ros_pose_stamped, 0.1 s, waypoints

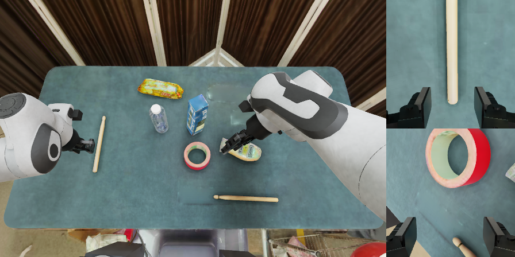R 433 -152 156, -33 53 -78, 41 -67 -63, 58. L 402 352 124, 0 0 -100, 6 -100 0, 38. Camera 220 -35 847, 37 2 -93, 7 -100 1
right_pose: {position: {x: 0.4327, y: -0.1525, z: 0.1563}, orientation: {x: -0.908, y: -0.256, z: 0.093, w: 0.319}}
right_gripper: {position: 0.0576}
left_pose: {position: {x: 0.4019, y: 0.3524, z: 0.1243}, orientation: {x: 1.000, y: 0.031, z: -0.002, w: 0.002}}
left_gripper: {position: 0.0382}

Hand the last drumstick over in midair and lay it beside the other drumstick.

right_pose: {position: {x: 0.3811, y: -0.1625, z: 0.1542}, orientation: {x: -0.879, y: -0.423, z: 0.032, w: 0.216}}
left_pose: {position: {x: 0.4023, y: 0.3526, z: 0.1240}, orientation: {x: 1.000, y: 0.030, z: -0.003, w: 0.002}}
left_gripper: {position: 0.0376}
